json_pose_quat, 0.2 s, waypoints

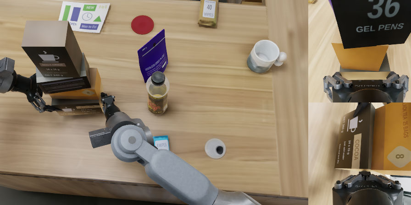R 485 211 91, 70 44 -56, 57 14 81, 0. L 470 342 85, 9 -64 -76, -99 -14 0, 98. Camera 97 7 1017, 37 3 -93, 8 -100 0
{"right": {"position": [0.485, 0.211, 0.091], "rotation": [0.188, 0.498, 0.731, 0.427], "gripper": 0.000}, "left": {"position": [0.470, 0.342, 0.085], "rotation": [0.227, 0.709, -0.614, 0.262], "gripper": 0.098}}

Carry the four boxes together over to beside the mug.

{"right": {"position": [0.459, 0.211, 0.111], "rotation": [0.176, 0.486, 0.732, 0.443]}, "left": {"position": [0.457, 0.305, 0.103], "rotation": [0.230, 0.704, -0.615, 0.271], "gripper": 0.080}}
